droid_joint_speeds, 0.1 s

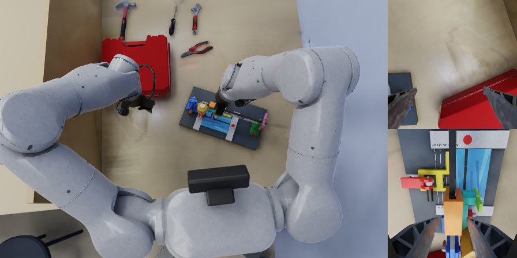R joints 39 -88 -76 -105 -60 -11 -15, 401 -85 135, 10 18 -98, -90 43 -1, 33. L joints -49 -60 72 -107 41 -44 -6, 399 210 204, 5 -2 -100, 46 89 1, 81. Camera 22 50 1057, 30 -3 -95, -10 -99 0

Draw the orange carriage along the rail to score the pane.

[-0.06, -0.01, 0.00, 0.03, 0.01, 0.02, 0.04, 0.59, 0.00, 0.00, 0.00, 0.00, 0.00, 0.00, 0.00, 0.00]
